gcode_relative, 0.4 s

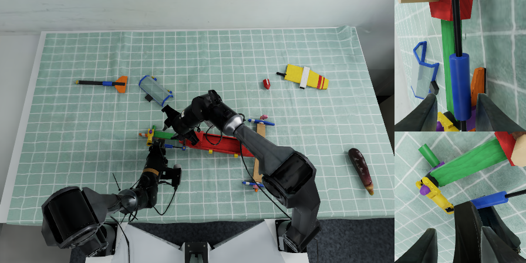R 307 78 135, 1 50 -86, -66 -65 -39, 31. L 286 118 62, 85 -11 -51, -50 13 -86, 27. Camera 6 0 928, 36 -1 -93, -2 -100 0

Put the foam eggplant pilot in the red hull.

T1 G91 G1 X35.3 Y-45.8 Z-1.5 A-3.4 B-5.2 C2.2 S42.3
T2 G91 G1 X-12.7 Y12.5 Z10.3 A0.0 B0.0 C0.0 S26.9
